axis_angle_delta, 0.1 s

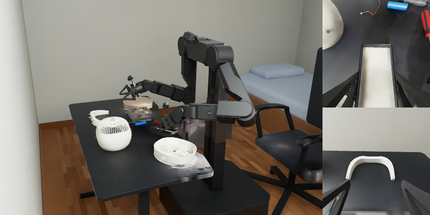R 438 -240 141, 94 -3 -34, -2 -100 3, 99. L 312 179 68, 45 -50 -74, -85 -50 -17, 65. Camera 908 1746 802, -32 -88 -34, -94 35 0

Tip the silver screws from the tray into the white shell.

right position: -0.1 0.2 -0.1; gripper: 9.9
left position: 1.4 -2.6 -1.2; rotation: -0.72 0.43 0.55 8.2; gripper: 5.4
